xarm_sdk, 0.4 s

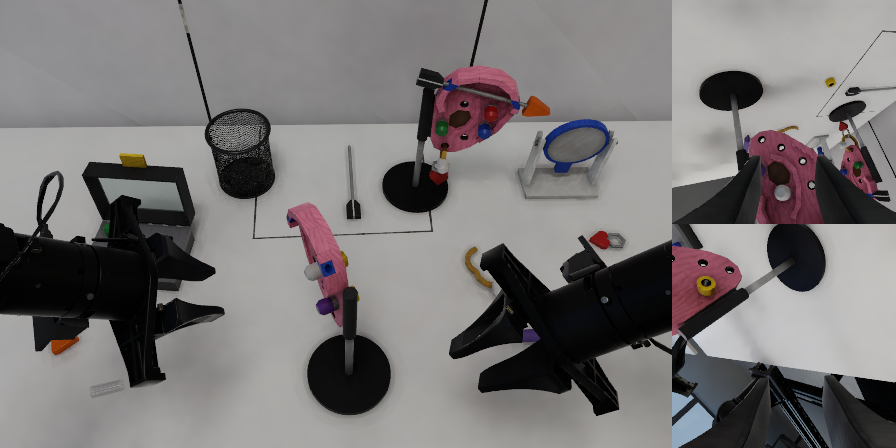R 210 -116 168, -2 72 -69, -48 -62 -62, 33. L 280 130 168, 34 -59 -73, 94 24 24, 34. Camera 2 0 623, 62 0 -78, -1 -100 -1
right.set_servo_cartesian([210.4, -115.9, 168.5, -138.1, 21.2, -20.2])
right.set_gripper_position(283)
left.set_servo_cartesian([280.4, 130.3, 168.2, 161.6, 39.5, 92.6])
left.set_gripper_position(293)

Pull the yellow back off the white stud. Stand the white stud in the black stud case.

right.set_servo_cartesian([265.2, -83.8, 175.0, -133.5, 25.5, -24.7])
right.set_gripper_position(278)
left.set_servo_cartesian([285.8, 89.7, 166.4, 172.6, 43.8, 106.9])
left.set_gripper_position(227)
